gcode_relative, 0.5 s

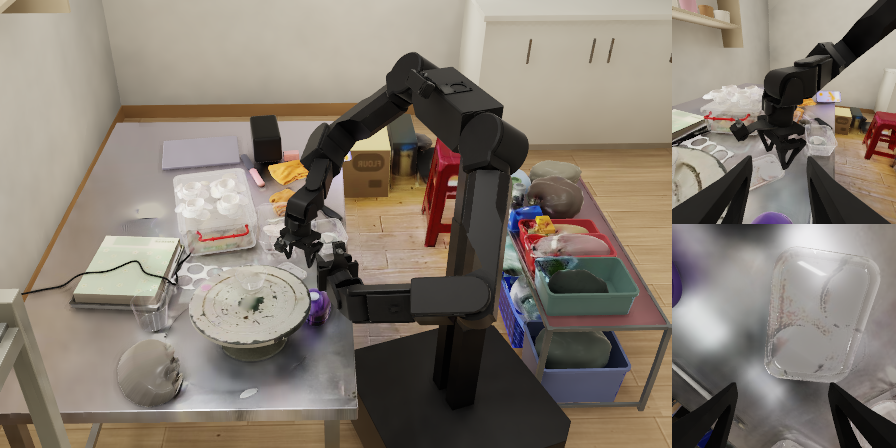R 378 -121 61, 8 5 -100, 58 -81 1, 71. L 366 77 211, -1 -100 3, -100 1 0, 42. Camera 835 1418 1278, -29 -77 -56, -94 35 0

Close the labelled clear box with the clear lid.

T1 G91 G1 X-0.6 Y14.3 Z-9.4 A-0.4 B0.0 C-2.0 S71.3
T2 G91 G1 X0.0 Y0.0 Z0.0 A0.0 B0.0 C0.0 S43.0
